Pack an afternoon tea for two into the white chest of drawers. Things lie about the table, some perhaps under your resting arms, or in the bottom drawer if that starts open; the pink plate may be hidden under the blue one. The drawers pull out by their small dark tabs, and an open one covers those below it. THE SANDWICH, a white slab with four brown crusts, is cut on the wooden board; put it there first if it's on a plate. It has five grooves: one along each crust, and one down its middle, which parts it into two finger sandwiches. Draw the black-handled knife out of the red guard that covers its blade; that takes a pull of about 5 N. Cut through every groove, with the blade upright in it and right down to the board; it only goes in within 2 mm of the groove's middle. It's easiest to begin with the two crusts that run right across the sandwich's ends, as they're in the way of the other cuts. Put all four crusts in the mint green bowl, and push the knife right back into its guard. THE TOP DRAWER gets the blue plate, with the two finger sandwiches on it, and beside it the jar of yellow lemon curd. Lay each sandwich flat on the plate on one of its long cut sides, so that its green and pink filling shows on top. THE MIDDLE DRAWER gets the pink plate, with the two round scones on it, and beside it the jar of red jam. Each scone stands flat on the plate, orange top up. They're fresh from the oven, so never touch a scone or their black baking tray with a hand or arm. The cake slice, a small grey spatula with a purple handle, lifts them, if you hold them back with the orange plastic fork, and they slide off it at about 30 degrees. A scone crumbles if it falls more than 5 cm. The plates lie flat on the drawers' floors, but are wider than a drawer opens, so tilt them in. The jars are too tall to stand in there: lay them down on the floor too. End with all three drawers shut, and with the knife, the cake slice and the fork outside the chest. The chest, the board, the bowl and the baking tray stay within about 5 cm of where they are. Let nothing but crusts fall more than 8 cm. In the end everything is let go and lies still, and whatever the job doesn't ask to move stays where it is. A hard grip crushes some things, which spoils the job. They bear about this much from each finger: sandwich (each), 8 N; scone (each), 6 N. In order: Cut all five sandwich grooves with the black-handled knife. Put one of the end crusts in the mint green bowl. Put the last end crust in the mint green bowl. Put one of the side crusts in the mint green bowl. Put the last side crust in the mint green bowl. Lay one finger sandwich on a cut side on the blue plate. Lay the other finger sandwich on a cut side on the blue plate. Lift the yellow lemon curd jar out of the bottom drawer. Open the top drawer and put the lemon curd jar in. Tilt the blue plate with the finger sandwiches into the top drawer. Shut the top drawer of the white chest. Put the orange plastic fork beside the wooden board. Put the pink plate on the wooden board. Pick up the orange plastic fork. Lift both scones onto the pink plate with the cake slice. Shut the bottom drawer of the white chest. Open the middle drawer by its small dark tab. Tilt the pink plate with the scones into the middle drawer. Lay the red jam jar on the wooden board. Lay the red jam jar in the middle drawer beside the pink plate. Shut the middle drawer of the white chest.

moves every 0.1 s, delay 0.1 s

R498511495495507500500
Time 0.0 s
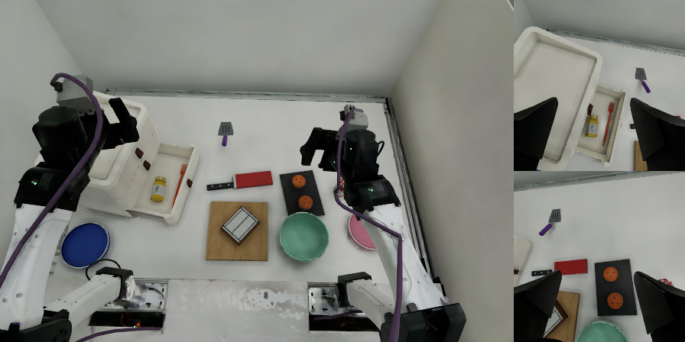C562 R546676360480548586596526508090 L418649361494534594599490510091

R496521490490514500500
R486527484487518500500
R479531480485519500500
R483526482487519500500
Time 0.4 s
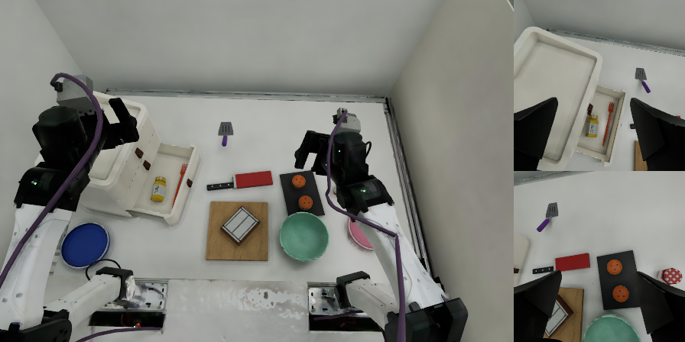C562 R541681357485554583596527500090 L418649361494534594599490510091

R484523482488519499500
R484519482489520499500
R482514484491518500500
R479512483491518500500
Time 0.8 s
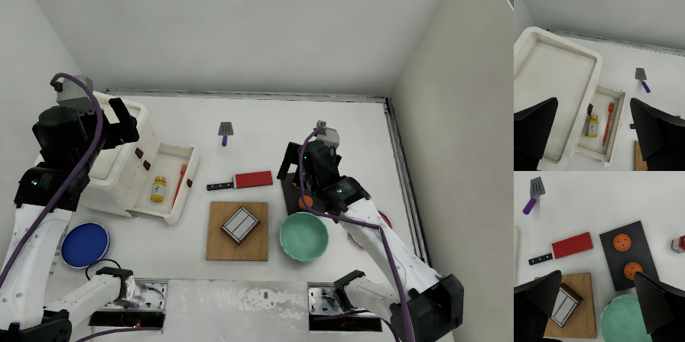C562 R534690351493565575596525487090 L418649361494534594599490510091

R480513483491519500500
R480512484491518500500
R479514482491518499500
R479515481490518499500
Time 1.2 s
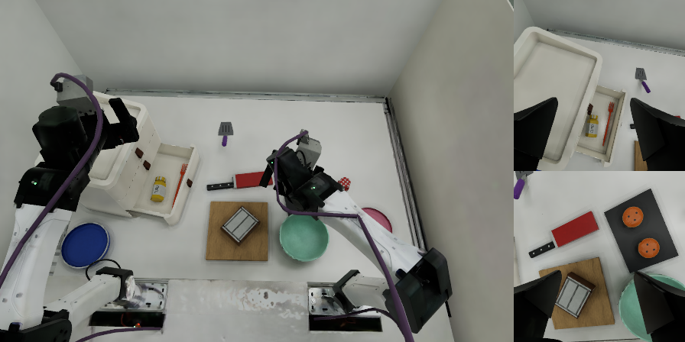C562 R523697344501575566594522472090 L418649361494534594599490510091

R480513483491517498500
R479514482491517498500
R479515481490517498500
R480514481491516498500
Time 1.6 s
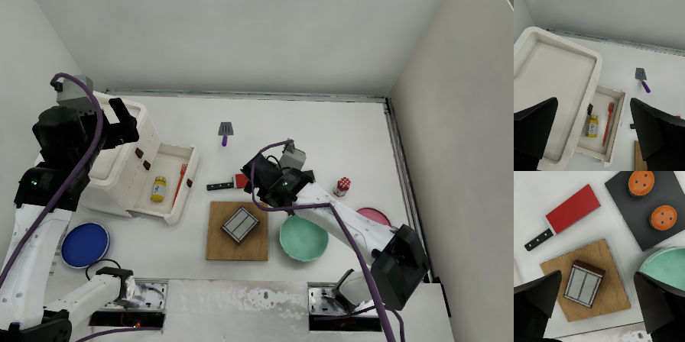C562 R513704338508583555590518459090 L418649361494534594599490510091

R479516479490516498500
R477517477489516498500
R478515478489514498500
R474516478488513499500
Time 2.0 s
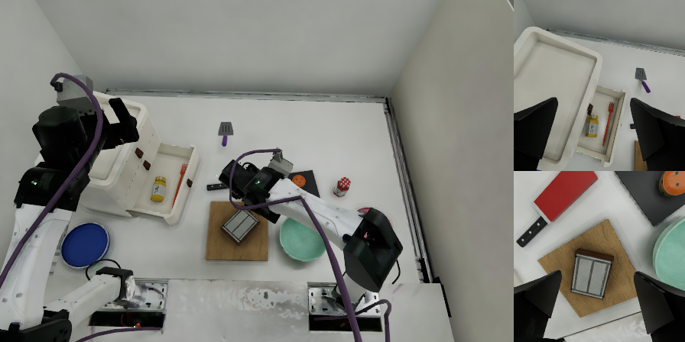C562 R505710333515588545584512447090 L418649361494534594599490510091

R476516478489512499500
R477514480490511499500
R483511482491509499500
R489510486493507498500
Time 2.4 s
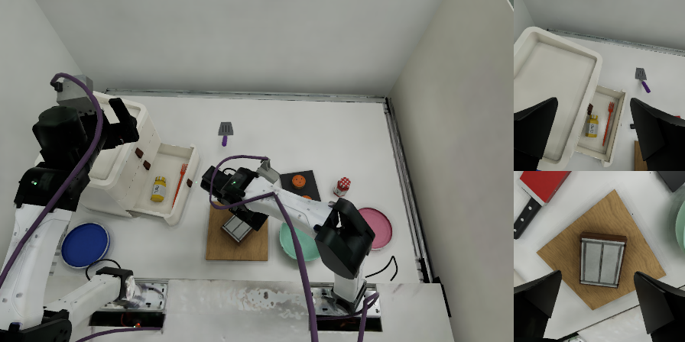C562 R495716329518592534578508438090 L418649361494534594599490510091

R495509489495506498500
R498510491496504497500
R498509491497502497500
R498508493497501497500
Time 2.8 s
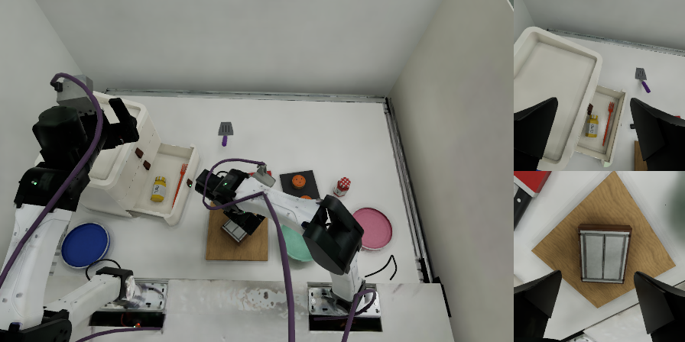C562 R492720327519594529575505434090 L418649361494534594599490510091

R498508493497501497500
R498508494498501498500
R497508495
R497506496
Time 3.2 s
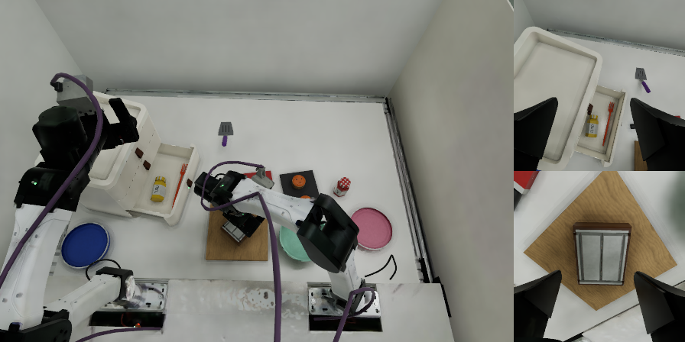C562 R492722326520594527574503433090 L418649361494534594599490510091

R498505496
R500504495498500497500
R501503495498500497500
R502502495498500497500
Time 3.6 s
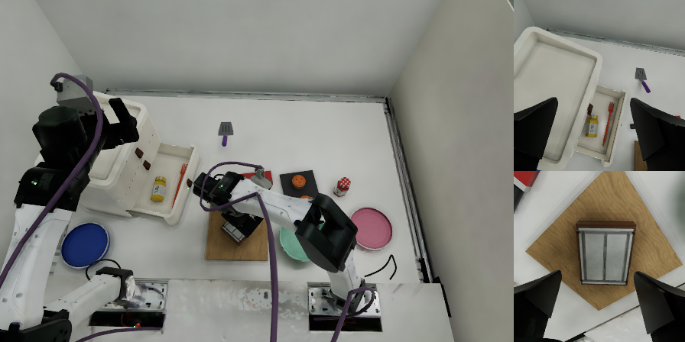C562 R491723326519594527574504433090 L418649361494534594599490510091

R502500496
R502499496
R502498497
R502498498
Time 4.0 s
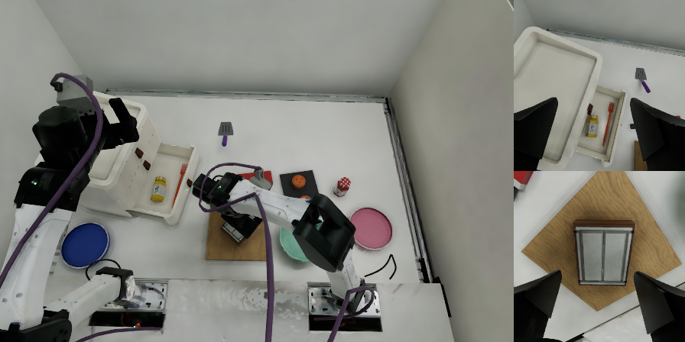C562 R491724325520594526574502433090 L418649361494534594599490510091

R502499499
hold
hold
hold
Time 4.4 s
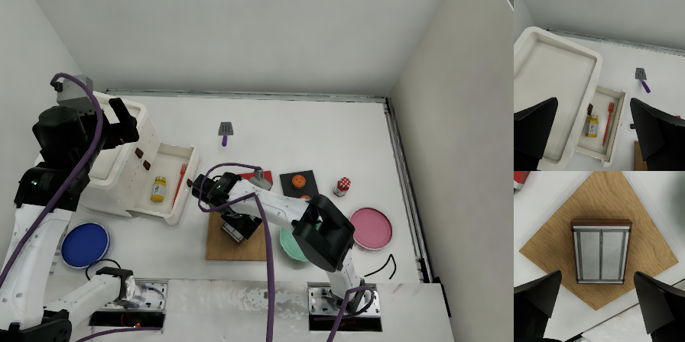C562 R491724325522594525574501433090 L418649361494534594599490510091

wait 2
R499510504502500501500
R499518507
R499524509502500502500
R501522508
R504521507
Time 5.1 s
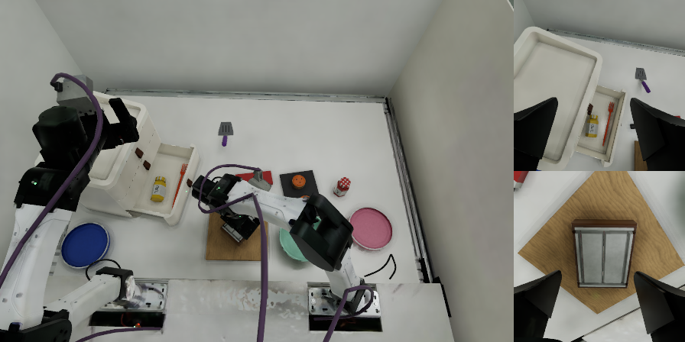C562 R490727325521594526574502433090 L418649361494534594599490510091

R504517506
R506517505
R506516505
R506515506501500500500
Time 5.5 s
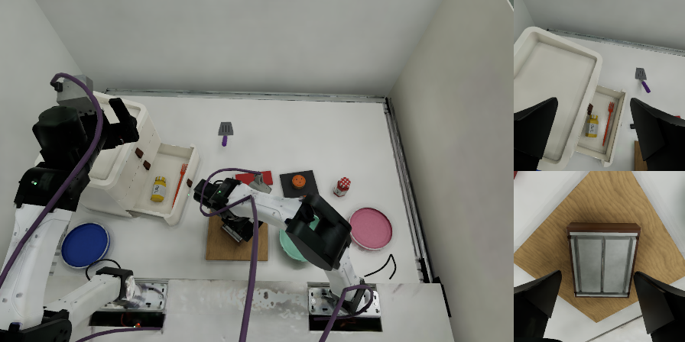C562 R491731325521594526574502433090 L418649361494534594599490510091

R507514506500500499500
R509514505
R510514505500500497500
R510511504
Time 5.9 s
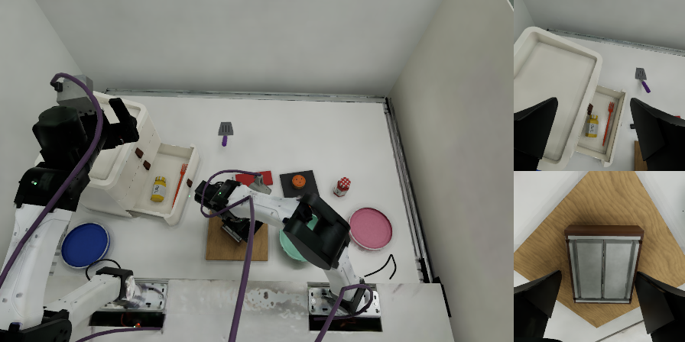C562 R491734325521594526574502433090 L418649361494534594599490510091

R508509505
R507506505
R507505505
R507505505
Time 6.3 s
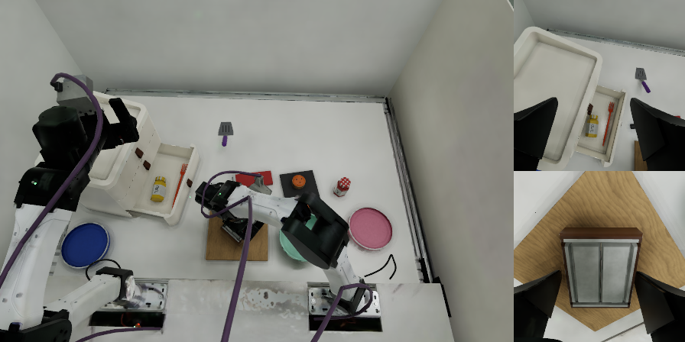C562 R491735325522594525574501433090 L418649361494534594599490510091

R507505505
R507505505
R505503505
R502501504
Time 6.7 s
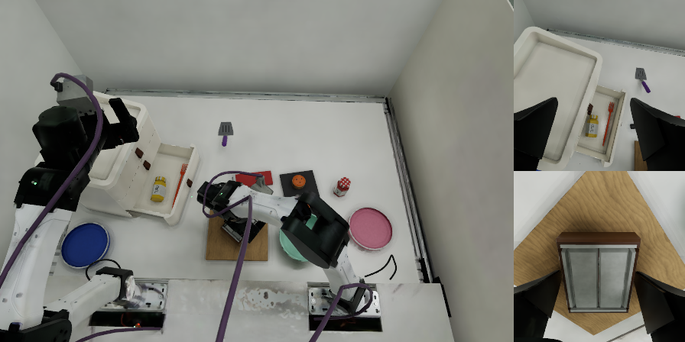C562 R493736325522594525574500433090 L418649361494534594599490510091

R501500502
hold
hold
hold
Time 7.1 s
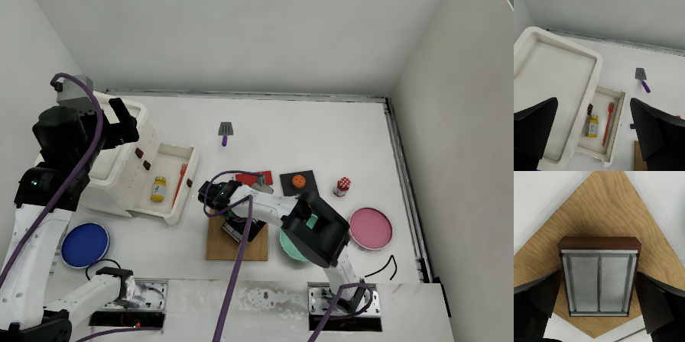C562 R493736326523594526574501433090 L418649361494534594599490510091

hold
R500499500499500501495
R500499500499500501495
R499499499499500500495
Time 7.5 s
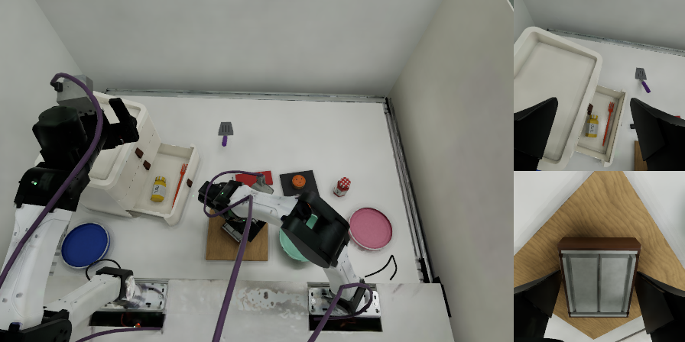C562 R493736326523594526574501433088 L418649361494534594599490510091

R499499499500501501495
R499499499500501501495
R499499499500501501495
hold
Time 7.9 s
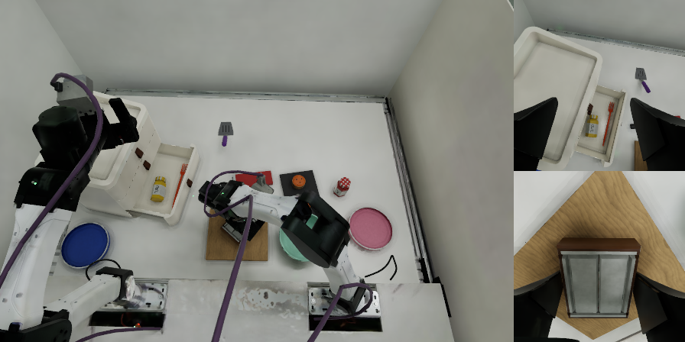C562 R494736326523594526574500433081 L418649361494534594599490510091

hold
hold
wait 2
R498498500500500501495
R498498500500500501495
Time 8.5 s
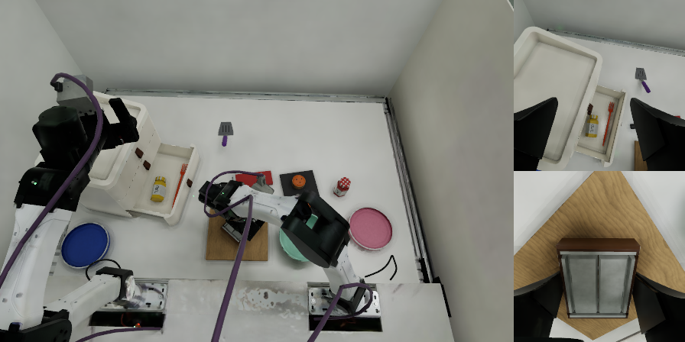C562 R494737326523594526574500433079 L418649361494534594599490510091

R499498500
R499499500
hold
R499499500500500500508
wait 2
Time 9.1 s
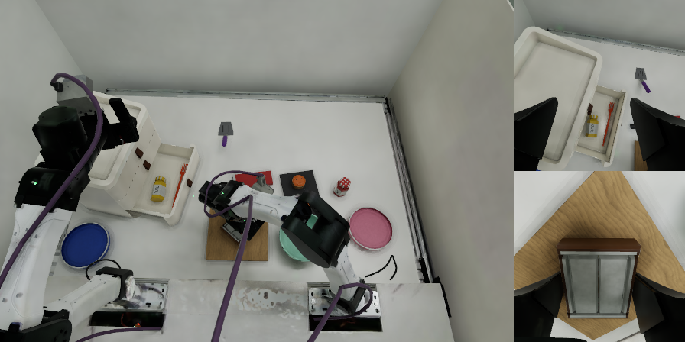C562 R494737326523594526574500433078 L418649361494534594599490510091

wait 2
R498498500
R499498500
R499476498499498501500
R500454498499495501500
R494448496501487502500
R487448496503479504500
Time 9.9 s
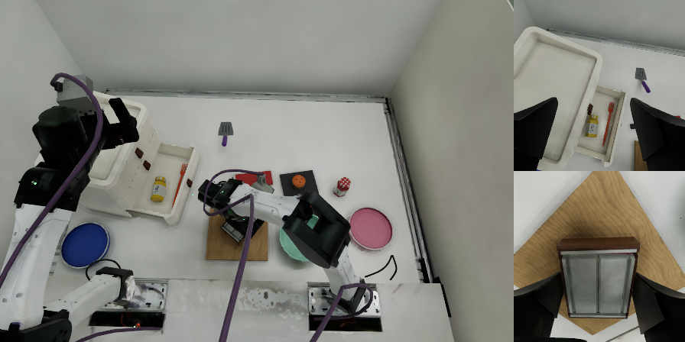C562 R493732326522594526575500434078 L418649361494534594599490510091

R488466493503473503500
R489483489502469500500
R493498489501474498500
R497506491500481498500
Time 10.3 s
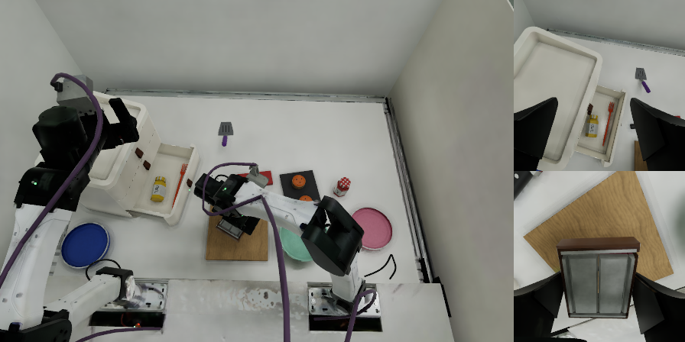C562 R490722325513594531586504449078 L418649361494534594599490510091

R499509493500488498500
R499508495500491499500
R497507496500493499500
R497508495500493499500
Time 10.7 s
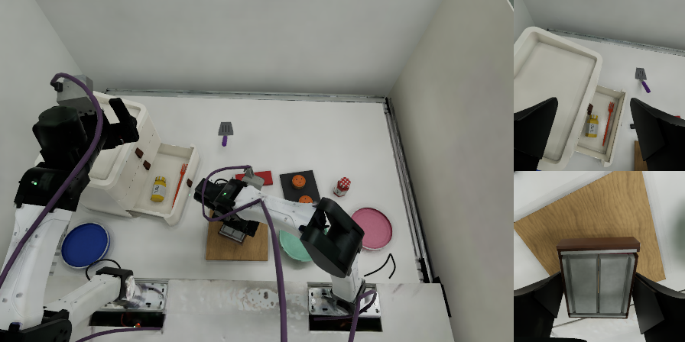C562 R491724323513594531591501458078 L418649361494534594599490510091

R497509494500493499500
R498510494500494499500
R499509495500495499500
R498506497500496499500
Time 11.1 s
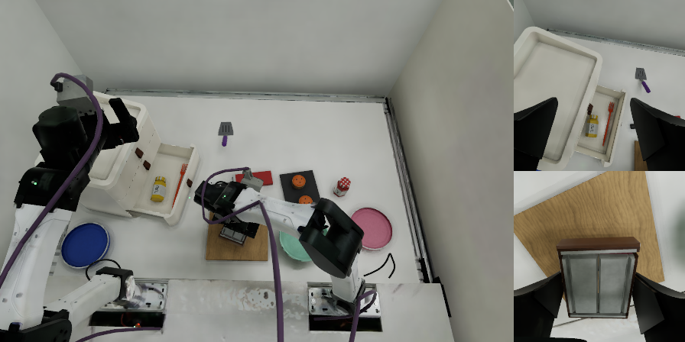C562 R491726322513594531592501461078 L418649361494534594599490510091

R497505498500496500500
R497504498500496500500
R497504498500496500500
R498504498500497499500
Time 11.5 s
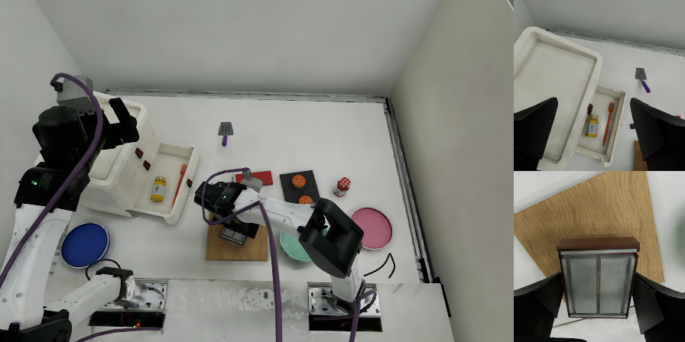C562 R491726322512594531592501462078 L418649361494534594599490510091

R498503498
R499503499
R500503500
R501503501
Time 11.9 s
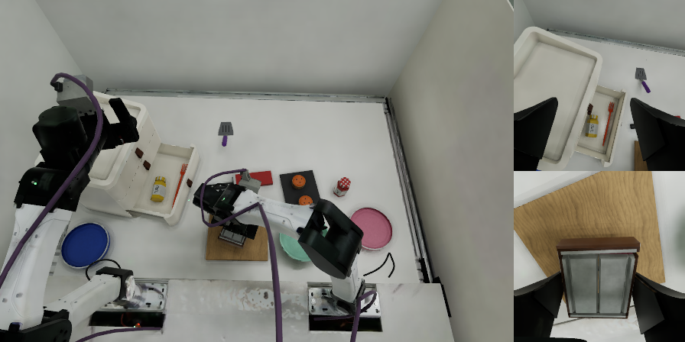C562 R491727321512594532593501464078 L418649361494534594599490510091

R501503501
R501502501
hold
hold
hold
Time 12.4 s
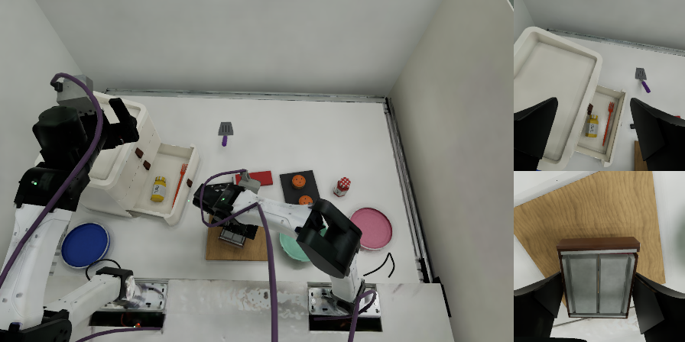C562 R491727321512594531593500464078 L418649361494534594599490510091

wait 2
R498514503498500502500
R495528505496501504500
R495530504496500504500
R502530501495501501500
R507523499496501499500
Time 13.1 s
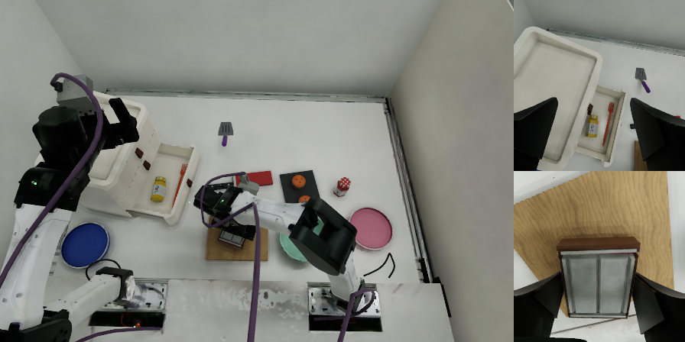C562 R490734321512595529593499465078 L418649361494534594599490510091

R504508501498501501500
R502499502500501502500
R502498502500501502514
R502498502500501502513
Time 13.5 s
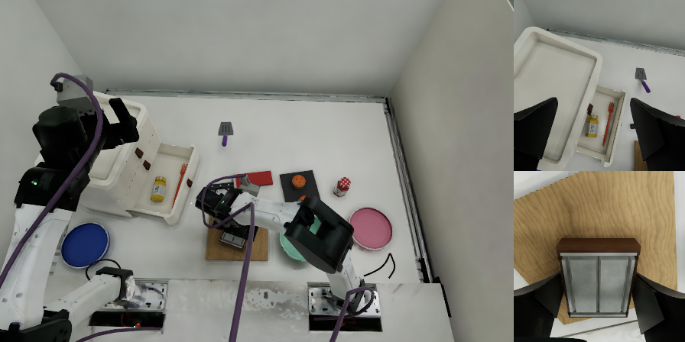C562 R490736321512595528593499464079 L418649361494534594599490510091

R502498502500501502510
R503498501
R503498501
R503497501
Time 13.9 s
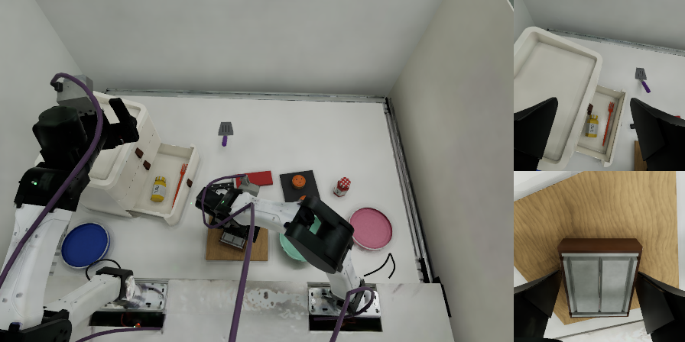C562 R490737321511595528593500464090 L418649361494534594599490510091

R503497501
R502497500
R501497500
R502483495499499499500
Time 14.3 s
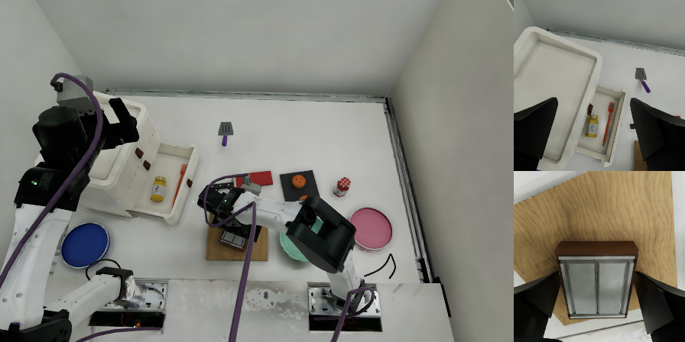C562 R491737322511595528593500463090 L418649361494534594599490510091

R504469490498499497500
R499462492499499499500
R492460495500499501500
R492472496
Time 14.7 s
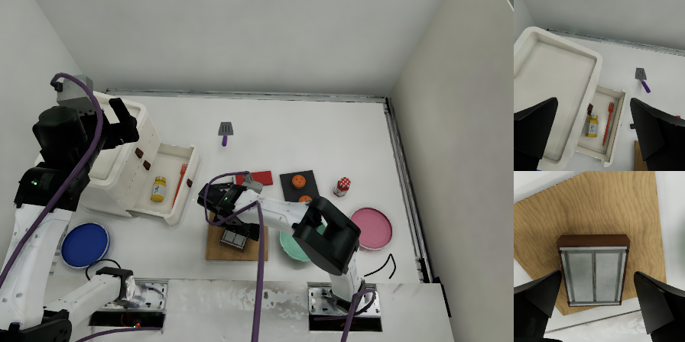C562 R492730321511595528593500463090 L418649361494534594599490510091

R495484495
R497493494
R495495494
R494494496
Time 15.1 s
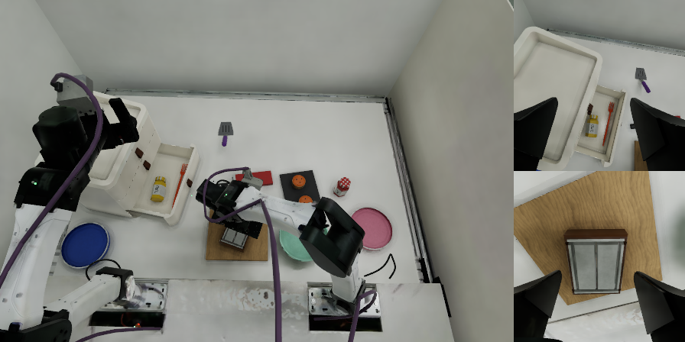C562 R492726321511595528593500463090 L418649361494534594599490510091

R493494496
R493495497
R495497497
R498500498
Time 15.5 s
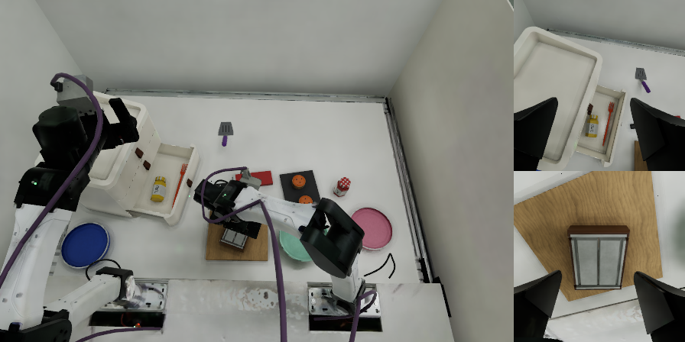C562 R490725321510595528594500465090 L418649361494534594599490510091

hold
hold
hold
hold
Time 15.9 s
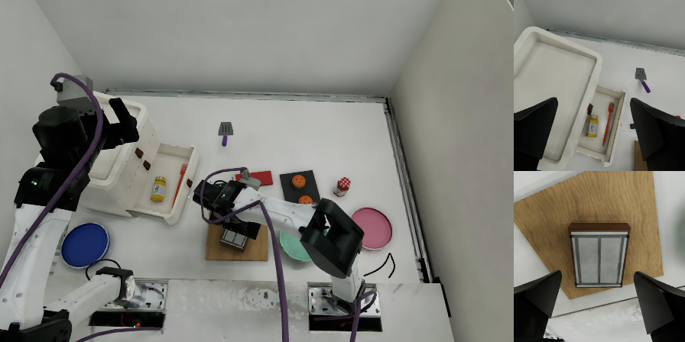C562 R490724320510596528593500464090 L418649361494534594599490510091

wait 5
R499501506502492501500
R499501511503485502500
R499498517505478503500
R500494522506473504500
R501489526507470506500
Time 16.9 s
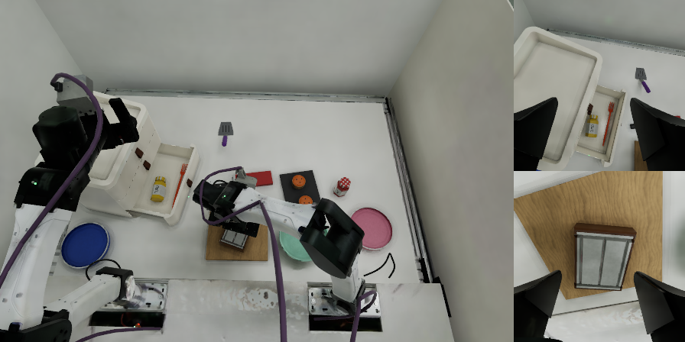C562 R489725321508595529596501472090 L418649361494534594599490510091

R501484528508469507500
R500485528509468508500
R500487526509467508500
R499491525509467508500
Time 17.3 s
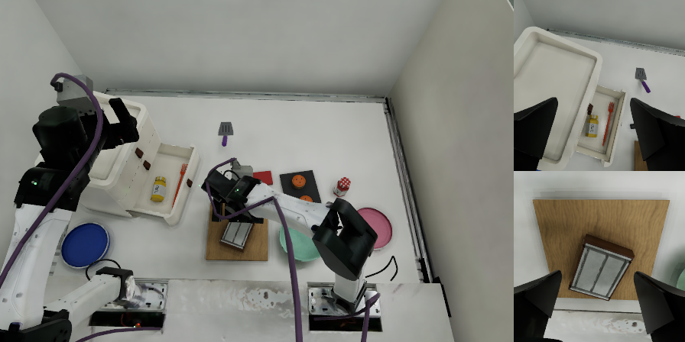C562 R491722327496594534600506498090 L418649361494534594599490510091

R498492526509467508500
R497493526510467508500
R497493526510467509500
R498494525511468509495
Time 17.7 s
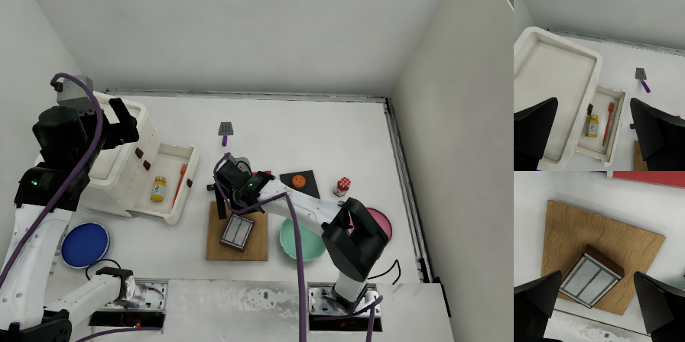C562 R492721334480592534595511529090 L418649361494534594599490510091

R498494525511468509495
R498500524510468509495
R498506523508467508500
R498506523508467508500
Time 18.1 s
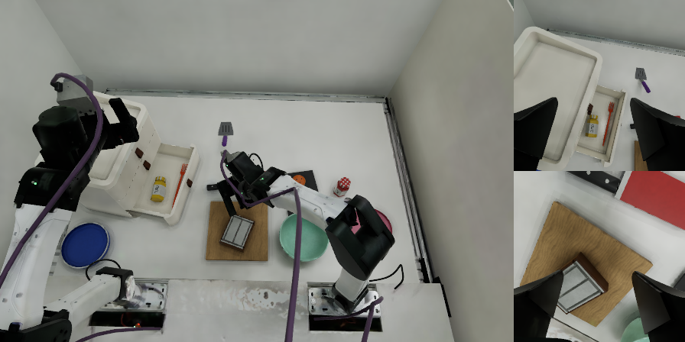C562 R494722340467589531584513553085 L418649361494534594599490510091

R498507522508467508500
R497508522509467509500
R497508523509467509500
R497507522509467509500
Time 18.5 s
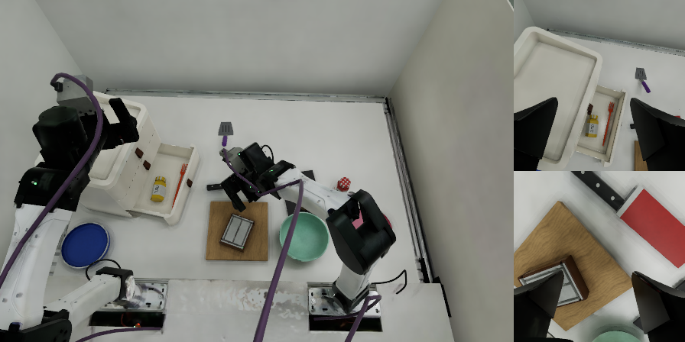C562 R495723345454585525566514573085 L418649361494534594599490510091

R498507522508467509500
R497504522508467510500
R496500522508467511500
R498500519507467510495
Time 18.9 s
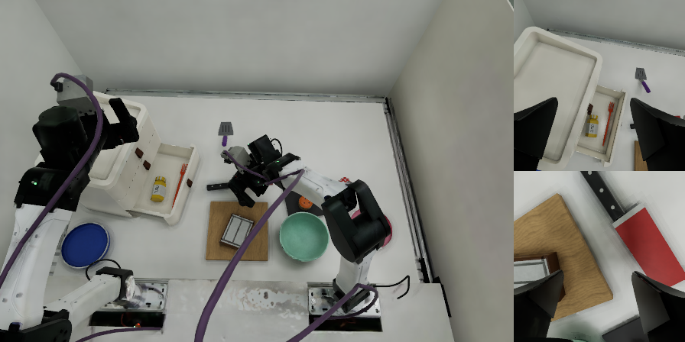C562 R497726351445582515544514589085 L418649361494534594599490510091

R500501515506467510495
R502501513505467510500
R504502510504468509500
R503500513505470510500
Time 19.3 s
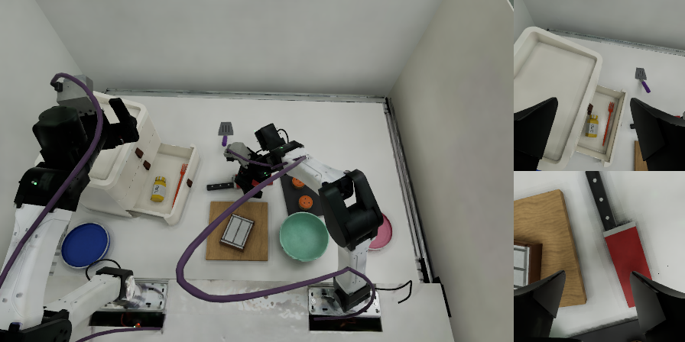C562 R497726357438579505521511597080 L418649361494534594599490510091

R501499513505473510500
R499499511504477509500
R497501508503483508500
R496503505502488507500
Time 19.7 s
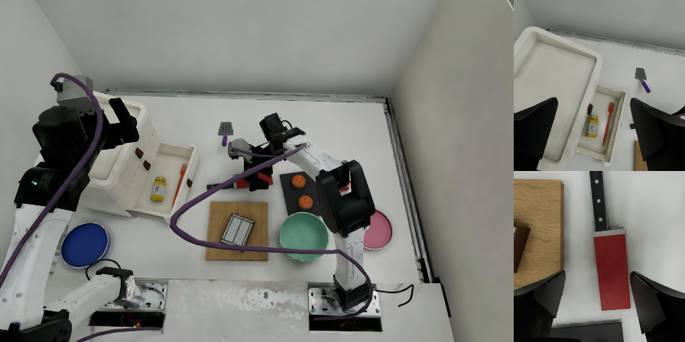C562 R498725363435575493496505600080 L418649361494534594599490510091

R495505504501492506500
R495505506501495506500
R495504508501496506500
R495504509501497506500
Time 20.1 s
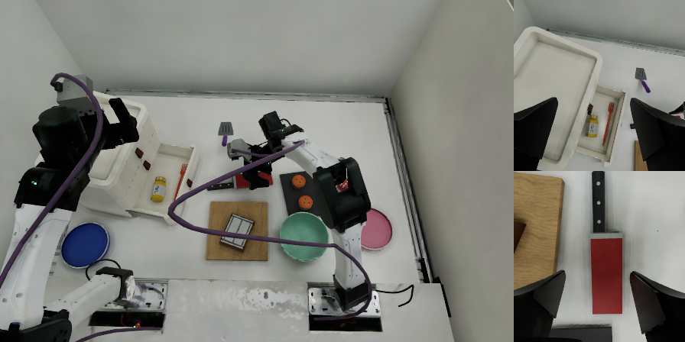C562 R497727365434575490489503599080 L418649361494534594599490510091

R494503509502497506500
R495502508501497506500
R496501506501497506500
R496500506501498506500
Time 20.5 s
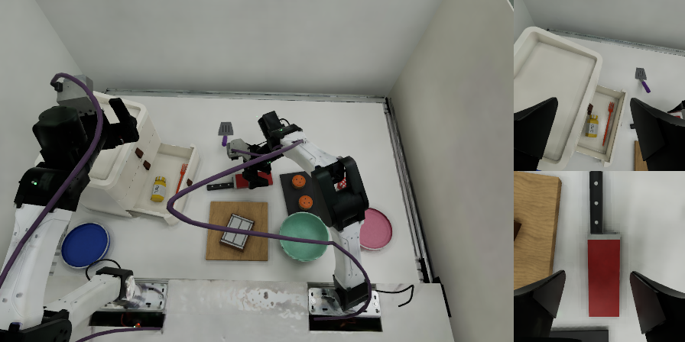C562 R497727366434575490488503599080 L418649361494534594599490510091

R497500504500498506500
R498501504500498506500
R498500504500498506500
R498501504500499505500
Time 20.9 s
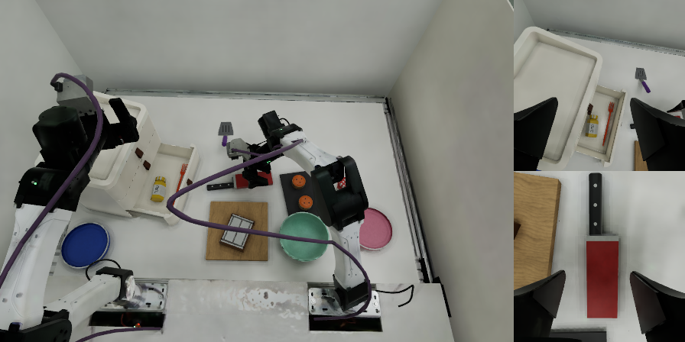C562 R496727366433573489487502599080 L418649361494534594599490510091

R498500504501499503500
R497499502
R497499501
R498499501
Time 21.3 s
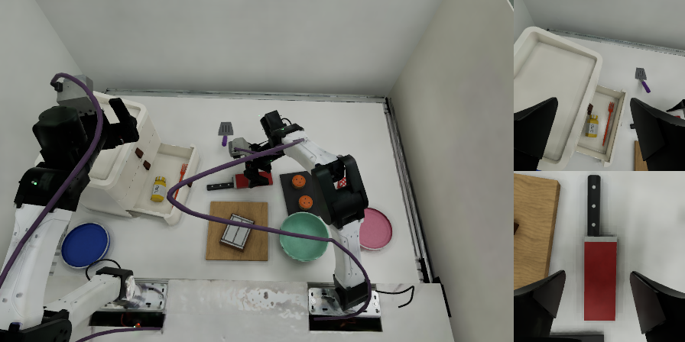C562 R496728367431571489486502599080 L418649361494534594599490510091

hold
hold
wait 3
R494509500501501500500
R490517502
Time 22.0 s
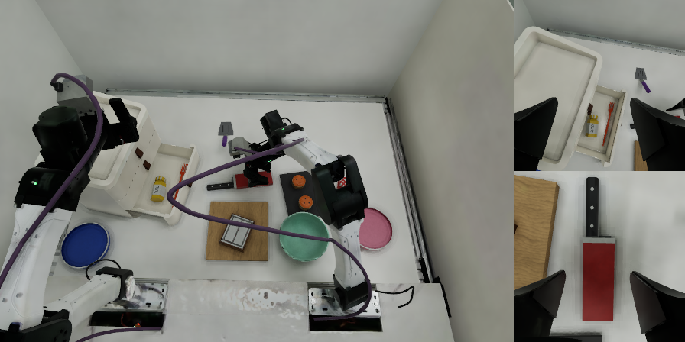C562 R496727368430571490486501599080 L418649361494534594599490510091

R488522502502501501500
R489527497
R491526492498501498500
R493522491497501498500
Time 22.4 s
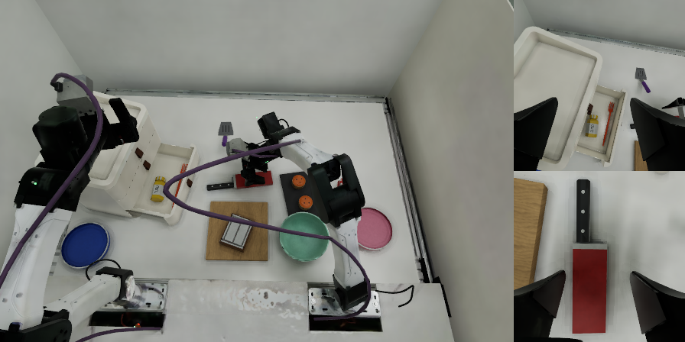C562 R492731370429570492486497599080 L418649361494534594599490510091

R495519492497502498500
R498519491497502497500
R498519490496501497500
R498519490496501496500
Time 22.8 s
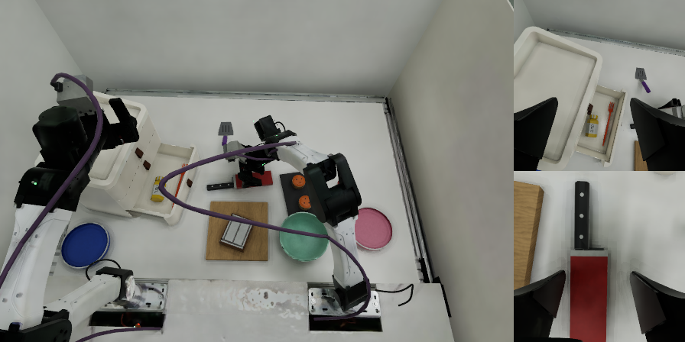C562 R490734370428569492486496599080 L418649361494534594599490510091

R498519489496500496500
R499514491496501497500
R500510493497501497500
R501507494498501497500
